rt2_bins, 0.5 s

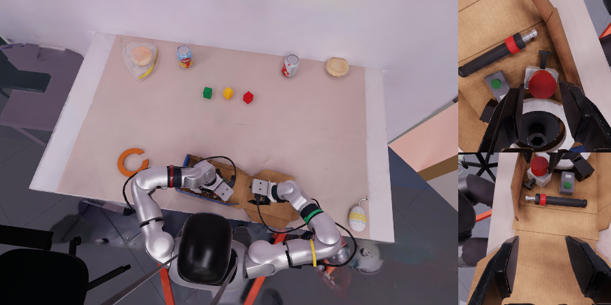R 228 -113 65, 1 71 -71, 100 -2 -1, 50. L 232 20 40, -14 -20 -97, -84 55 1, 37. Camera 2 -39 1057, 36 2 -93, 10 -99 2

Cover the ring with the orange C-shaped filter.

0 128 128 128 128 128 128 103 135 161 154 139 117 119 144
